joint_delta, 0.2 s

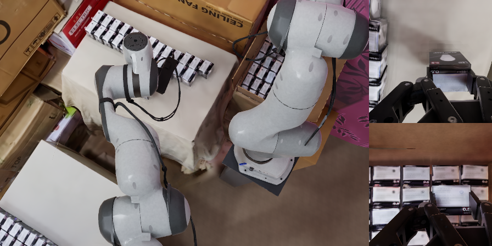R joints -68 22 -9 -142 66 155 41, 114 -734 -5, 34 -1 -94, 3 -100 2, 44. L joints -51 55 -4 -63 5 114 -65, 455 -294 80, -2 8 -100, -18 98 8, 44. Camera 124 -16 1362, 11 -18 -98, -86 -51 0

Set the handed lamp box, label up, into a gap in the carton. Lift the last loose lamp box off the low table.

R493526510514526507475501 L500514500501501515500499
